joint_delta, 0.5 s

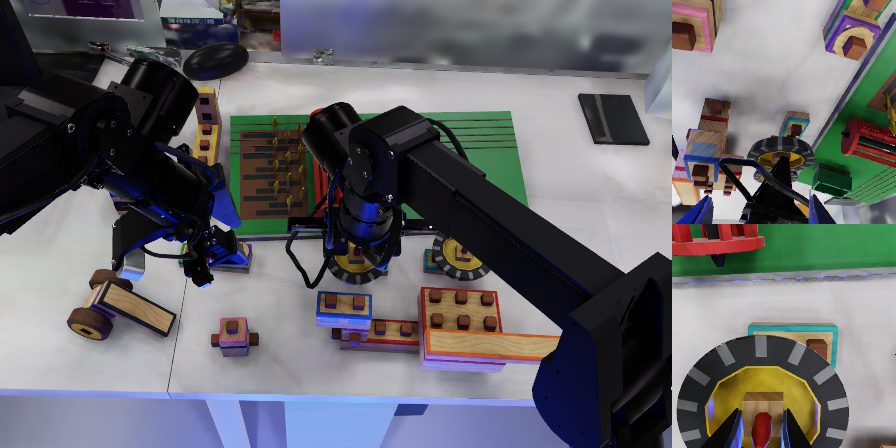R joints 37 127 116 -67 7 32, 388 -24 79, 20 2 -98, 9 -100 0, 19. L joints -20 95 85 -58 23 -131, 339 112 156, 15 -48 -87, 95 30 -1, 46. Camera -10 8 700, 57 0 -82, 7 -100 5

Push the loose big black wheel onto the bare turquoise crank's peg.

R495519531495503495481 L500500500500500500501
